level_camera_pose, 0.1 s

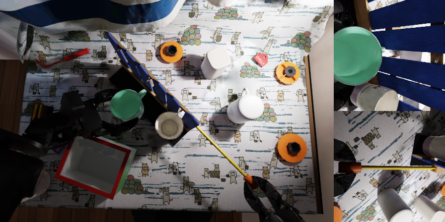R 227 577 -114, -16 83 54, 68 -31 66, 20. L -119 602 104, 74 57 36, 50 -10 -86, 84. Camera 691, -1 99 15, 100 1 0
R557644222484583554568469566020 L470651276574557536550490414084

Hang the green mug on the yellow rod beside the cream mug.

R557644222484583554568469566016 L473650275574556538551491414043
